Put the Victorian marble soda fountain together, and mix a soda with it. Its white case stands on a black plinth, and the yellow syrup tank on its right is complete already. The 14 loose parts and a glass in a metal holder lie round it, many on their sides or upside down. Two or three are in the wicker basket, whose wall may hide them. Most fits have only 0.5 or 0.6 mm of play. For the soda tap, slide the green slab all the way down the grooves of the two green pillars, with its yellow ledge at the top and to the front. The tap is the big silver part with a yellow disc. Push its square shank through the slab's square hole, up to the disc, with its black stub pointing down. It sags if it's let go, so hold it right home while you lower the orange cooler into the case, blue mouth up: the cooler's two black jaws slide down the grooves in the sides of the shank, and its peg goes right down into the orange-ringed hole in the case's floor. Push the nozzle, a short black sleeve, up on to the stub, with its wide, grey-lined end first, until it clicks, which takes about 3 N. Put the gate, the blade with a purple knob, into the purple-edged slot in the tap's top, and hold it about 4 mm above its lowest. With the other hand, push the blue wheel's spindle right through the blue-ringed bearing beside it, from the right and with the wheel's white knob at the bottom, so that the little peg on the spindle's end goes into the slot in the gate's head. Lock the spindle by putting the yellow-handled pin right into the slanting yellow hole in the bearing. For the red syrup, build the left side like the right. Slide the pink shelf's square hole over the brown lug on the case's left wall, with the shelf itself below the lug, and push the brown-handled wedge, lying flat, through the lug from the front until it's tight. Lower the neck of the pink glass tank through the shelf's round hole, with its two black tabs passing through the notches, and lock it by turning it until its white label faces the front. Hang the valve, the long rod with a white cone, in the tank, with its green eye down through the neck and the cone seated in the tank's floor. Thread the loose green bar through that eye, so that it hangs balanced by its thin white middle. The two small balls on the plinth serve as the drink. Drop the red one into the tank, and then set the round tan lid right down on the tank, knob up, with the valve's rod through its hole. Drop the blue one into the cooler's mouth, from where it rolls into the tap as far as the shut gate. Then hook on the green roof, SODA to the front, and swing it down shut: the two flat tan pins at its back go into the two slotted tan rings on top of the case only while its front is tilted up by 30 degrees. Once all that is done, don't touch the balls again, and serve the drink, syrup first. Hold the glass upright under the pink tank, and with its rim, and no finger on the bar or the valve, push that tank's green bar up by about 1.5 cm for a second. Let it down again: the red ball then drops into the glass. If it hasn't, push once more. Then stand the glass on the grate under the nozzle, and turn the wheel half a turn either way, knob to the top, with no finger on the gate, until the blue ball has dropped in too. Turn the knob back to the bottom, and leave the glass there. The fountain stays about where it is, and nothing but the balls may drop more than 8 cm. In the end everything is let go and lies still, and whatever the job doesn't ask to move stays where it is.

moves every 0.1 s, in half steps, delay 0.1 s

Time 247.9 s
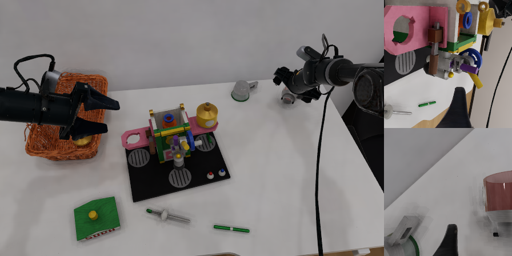C553 R577661408503583556586527456072 L456618344579554528551416519065

R524516500494504497500
R512508499
R508508499
R508508497
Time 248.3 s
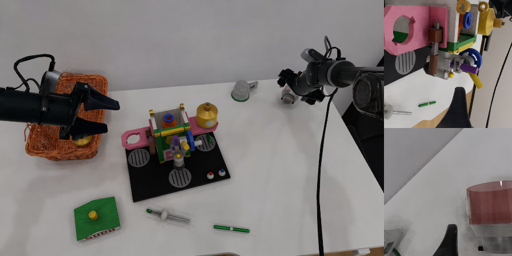C553 R580663409505583555585526453072 L456618344579554528551416519065

R508508497
R508508497
R508506497
R506504499
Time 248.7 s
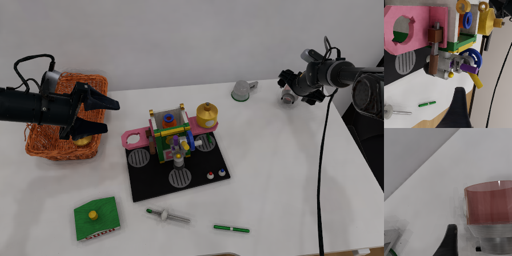C553 R581664409506584554585524453072 L456618344579554528551416519065

hold
hold
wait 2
R500504504
R499510506
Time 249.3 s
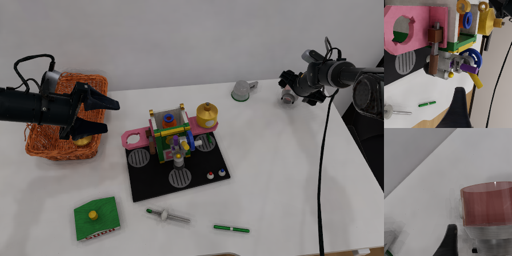C553 R582664409506584554585524453072 L456618344579554528551416519065

R501520512498500502500
R502526516498500504500
R500528516
R499520508
